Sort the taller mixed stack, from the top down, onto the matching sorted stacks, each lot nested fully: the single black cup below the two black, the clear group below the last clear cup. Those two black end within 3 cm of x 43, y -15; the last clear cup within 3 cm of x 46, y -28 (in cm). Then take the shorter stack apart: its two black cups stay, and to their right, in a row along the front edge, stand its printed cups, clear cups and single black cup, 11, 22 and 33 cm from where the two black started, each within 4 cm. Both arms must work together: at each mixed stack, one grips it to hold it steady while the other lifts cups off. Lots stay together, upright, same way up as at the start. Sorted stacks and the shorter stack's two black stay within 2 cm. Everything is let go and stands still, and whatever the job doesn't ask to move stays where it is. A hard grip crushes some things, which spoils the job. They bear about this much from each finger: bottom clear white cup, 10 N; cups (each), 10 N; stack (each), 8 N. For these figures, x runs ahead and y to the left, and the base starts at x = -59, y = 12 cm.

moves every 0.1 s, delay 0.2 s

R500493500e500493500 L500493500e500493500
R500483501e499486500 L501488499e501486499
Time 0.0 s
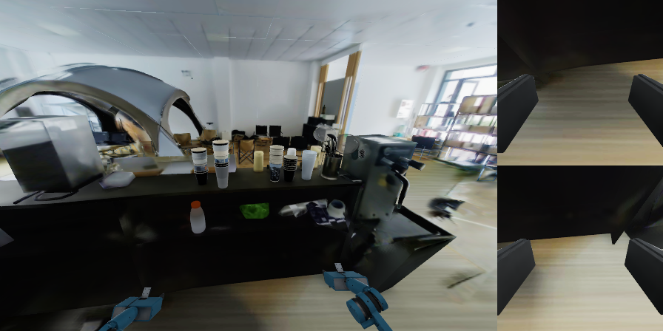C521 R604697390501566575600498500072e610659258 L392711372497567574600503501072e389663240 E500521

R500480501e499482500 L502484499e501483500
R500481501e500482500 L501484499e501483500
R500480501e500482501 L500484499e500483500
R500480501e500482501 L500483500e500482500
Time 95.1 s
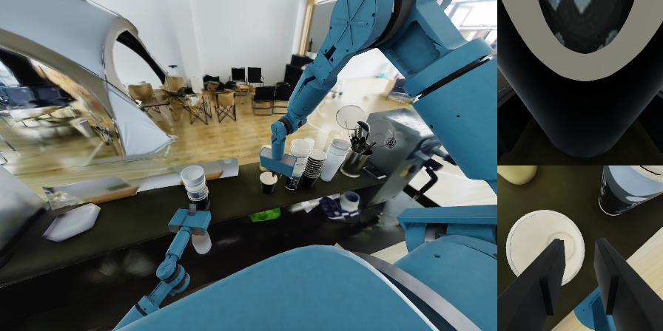C539 R535631389514594532588503452025e543495329 L446655372511517598599500489067e407654230 E477540

R480486501500487500500
R469484500500482500500
R461481499500479500500
R458479499501478501500
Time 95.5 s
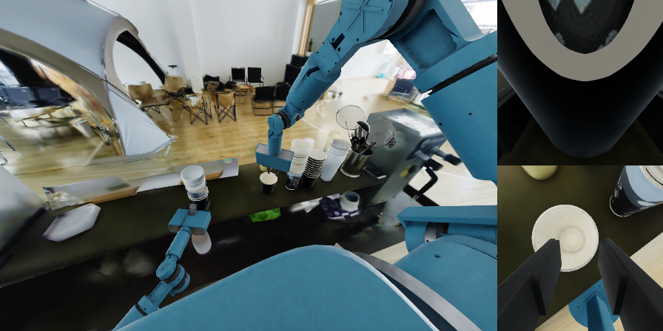C539 R528625389510594533593503464029e544492326 L446655372511517598599500489067e407654230 E477540

R458478500501478501500
R458479500500479500500
R458479499500479500500
R458479499500478500500
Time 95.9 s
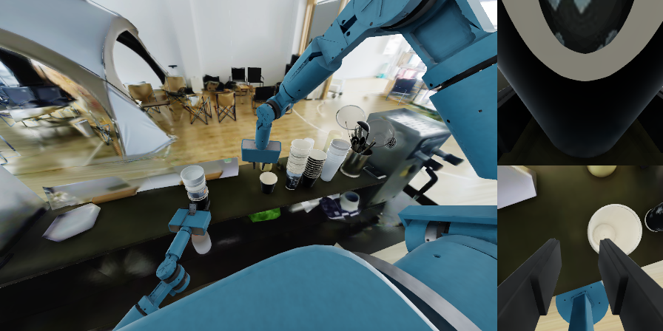C539 R510616389498594535600503497029e547489325 L446655372511517598599500489067e407654230 E477540

R457479500500478501500e510502512
R459480499500479501500
R459480499500479500500
R458479499500478500500
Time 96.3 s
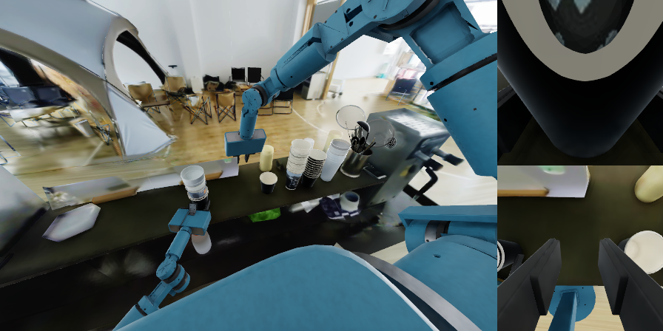C539 R492607388487594532595503531029e550489328 L446655372511517598599500489067e407654230 E477540

R458480499499478501500
R458480499499479501500
R458480499500479500500
R465484498500480500500
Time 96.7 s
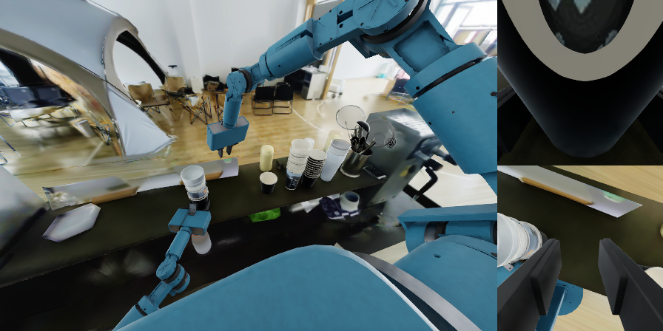C539 R474598388477594526579503561029e550493334 L446655372511517598599500489067e407654230 E477540

R472490498500481501500
R475502491500489500500
R473511484499497500500
R481514484
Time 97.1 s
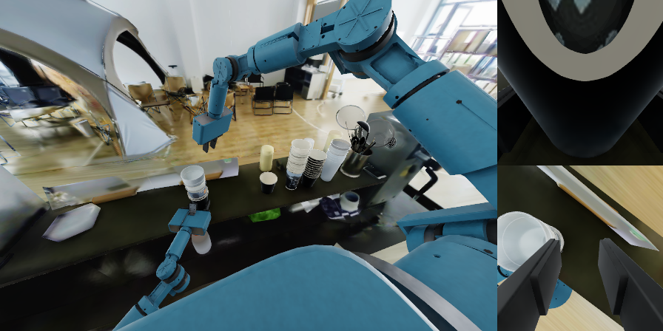C539 R460592387471594519559502581029e547499339 L446655372511517598599500489067e407654230 E477540

R490513488
R496507494
R499502498
hold
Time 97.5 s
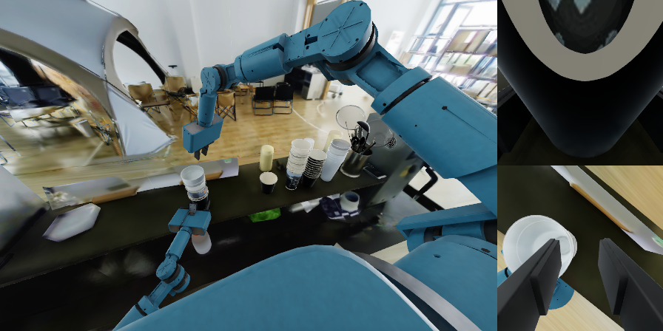C539 R453597381471594518557503582029e541503337 L446655372511517598599500489067e407654230 E477540

hold
R499507499
R498513499
R498521497
R498525496501501500500
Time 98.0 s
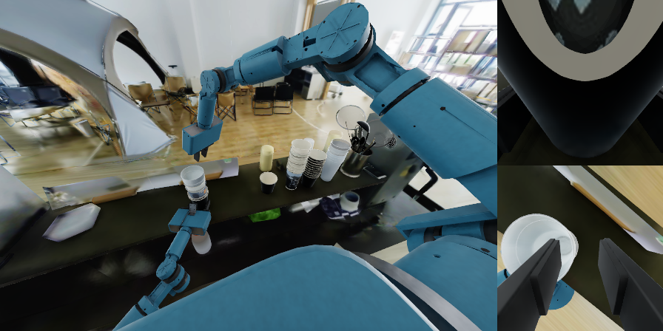C539 R453599381470594518557503582029e540503338 L446655372511517598599500489067e407654230 E477540

R498525496
R498522496
R498518497
R499516497
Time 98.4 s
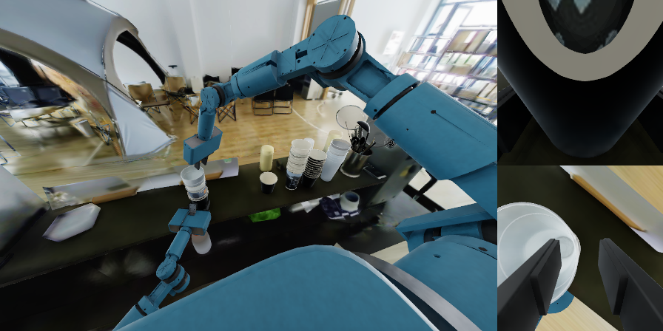C539 R451609380470594519558502581029e538507338 L446655372511517598599500489067e407654230 E477540

R499509498500500500477
R500502499499500500478
R500500500500500500489
hold
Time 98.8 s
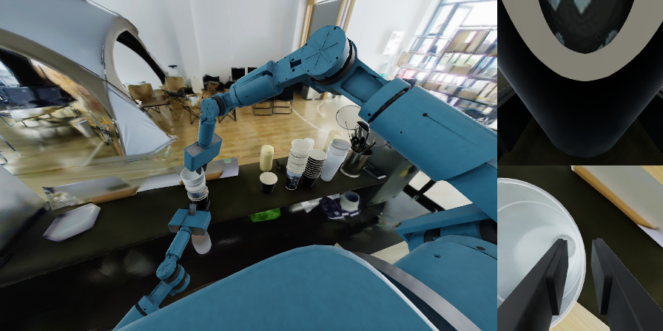C539 R451614378471594518558502581013e536509339 L446655372511517598599500489067e407654230 E477540

hold
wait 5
R499495501
R498490501
R499485501
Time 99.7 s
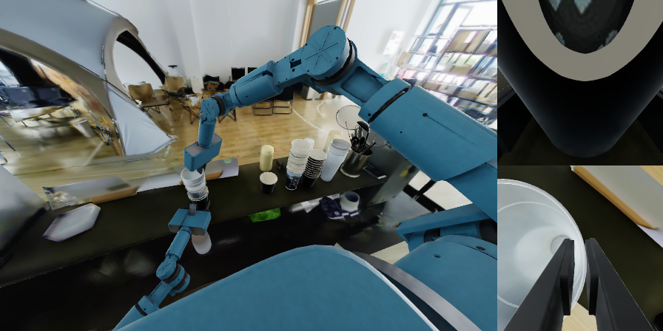C539 R451614379471594518558502581008e537509339 L446655372511517598599500489067e407654230 E477540

R499483501
R499472501
R499462501
R499455501
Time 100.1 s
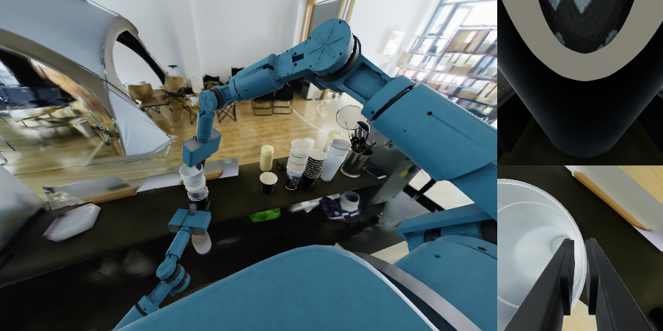C539 R451608379471594518558502581008e537507338 L446655372511517598599500489067e407654230 E477540

R499453501
R499453501
R499457501
R499469501
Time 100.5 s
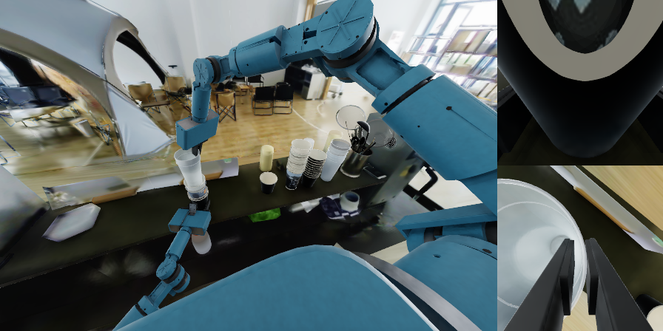C539 R451589379471594518558502581008e539501334 L446655372511517598599500489067e407654230 E477540

R499478501
R500490500
R499497500
hold
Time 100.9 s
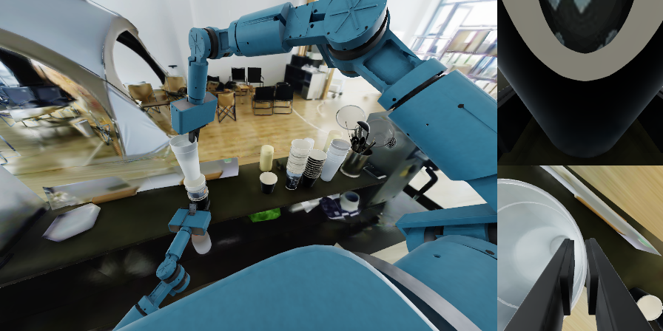C539 R451578379471594519558502581008e540498332 L446655372511517598599500489067e407654230 E477540

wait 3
R508500502500501500500
R516500504500502500500
R529499507500504500500
R540499510499506500500
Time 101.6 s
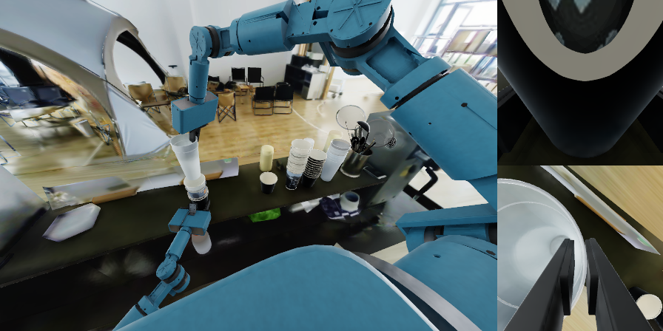C539 R452577379471594518559502581008e542496332 L446655372511517598599500489067e407654230 E477540

R548507512499507500500
R551515513500508500500
R548527512500507500500
R540537509500506500500
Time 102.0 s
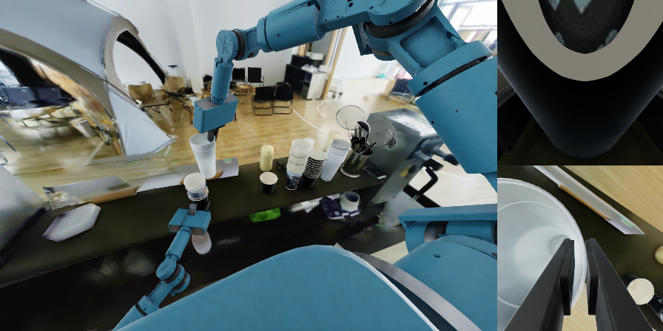C539 R470580384473594520566503575008e554490333 L446655372511517598599500489067e407654230 E477540

R539542508499506500500
R538541508499506499500
R538543508500506499500
R537543508500505500500
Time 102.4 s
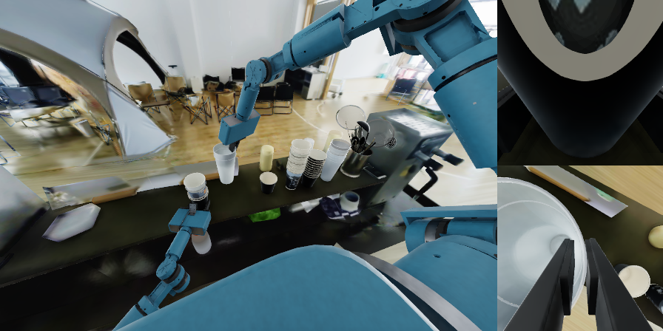C539 R487595388474594523572503569008e565489337 L446655372511517598599500489067e407654230 E477540

R537542508499505500500
R536541507499505500500
R524535505500504500500
R513528502
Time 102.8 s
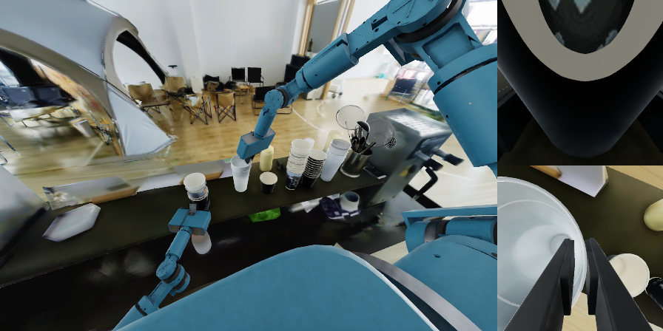C539 R502613392476594525577503563008e570493343 L446655372511517598599500489067e407654230 E477540

R506520500
R502514500
R500507500
hold
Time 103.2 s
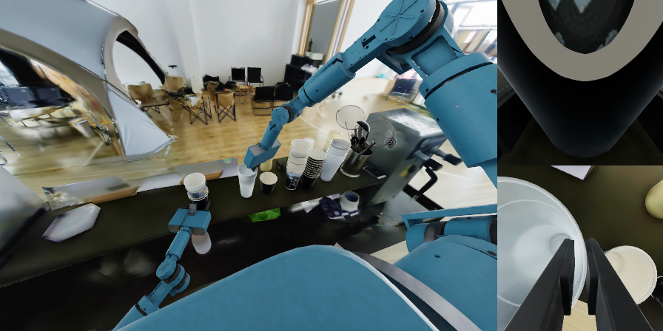C539 R508624393477594526579503561008e571497347 L446655372511517598599500489067e407654230 E477540

hold
hold
R501500500500500500516
R500500500500500500516
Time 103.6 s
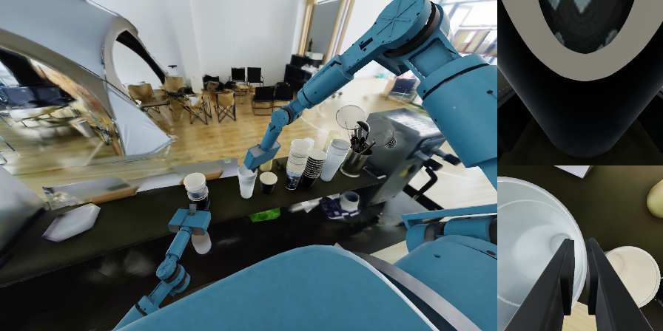C539 R508625393477594526579503561008e570498348 L446655372511517598599500489067e407654230 E477540

R500500500500500500508
hold
hold
hold
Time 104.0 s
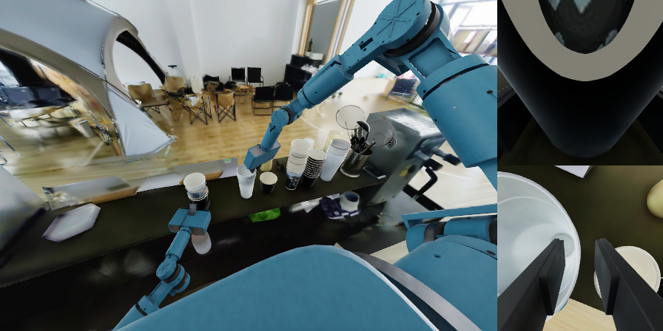C539 R508625393477594526579503561023e571498347 L446655372511517598599500489067e407654230 E477540

R500494500
R500487500
R499476500
R499469500
R499474501
R500481501
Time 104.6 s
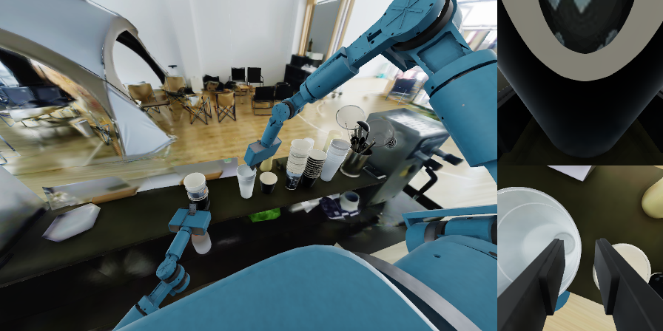C539 R508619392477594525579503561023e572495345 L446655372511517598599500489067e407654230 E477540

R500490501
R500497501
hold
hold
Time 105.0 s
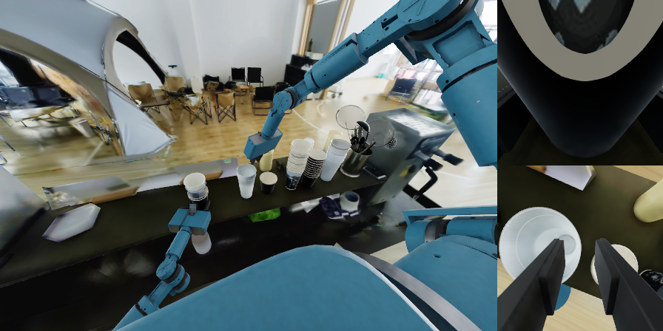C539 R508612393477594526579503561023e575491343 L446655372511517598599500489067e407654230 E477540

R495496499500499500506
R490493499500499500506
R475492498500496500500
R462492496500494500500
R450492494500492500500
